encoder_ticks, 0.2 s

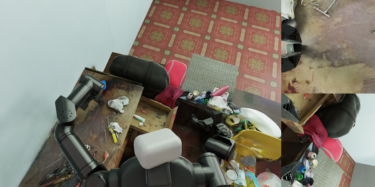R joints 19 -6 -28 -152 18 69 59, 374 -346 120, 79 19 -59, 24 -97 1, 92. L joints 79 142 64 -67 -96 -70 18, 510 330 40, 0 0 -100, 56 83 0, 21. Camera 31 53 1198, 42 -2 -91, -6 -100 -1
2267,1977,1726,313,2258,2836,2719,92,2947,3660,2777,1282,950,1249,2256,21

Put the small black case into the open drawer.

2267,1977,1726,313,2258,2836,2719,92,2911,3648,2807,1249,1018,1192,2184,0
